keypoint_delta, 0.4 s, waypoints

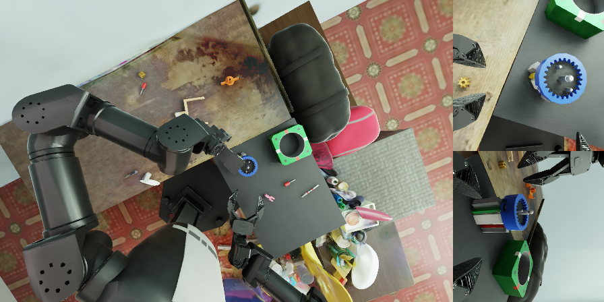R 91 741 -242, 22 25 94, 97 0 -23, 85. L -15 732 -55, 20 96 -18, -67 0 -74, 38. Camera 819, 0 99 -11, 100 0 0

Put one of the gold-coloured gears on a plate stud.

R500500500504500499496500501 L486514508457508545452508537
